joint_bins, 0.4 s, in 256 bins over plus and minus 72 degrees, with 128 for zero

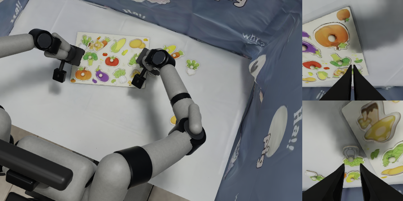R joints -48 26 -60 -78 -61 -31 -63, 504 -74 36, 22 -5 -98, 20 98 0, 30. L joints -55 59 -74 -100 -70 -34 -38, 417 219 56, 26 0 -97, 0 100 1, 3. Camera 22 -247 1278, 27 10 -96, 37 -93 1

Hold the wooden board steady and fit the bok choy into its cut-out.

128 128 128 129 127 128 129 87 129 128 128 128 127 128 128 12
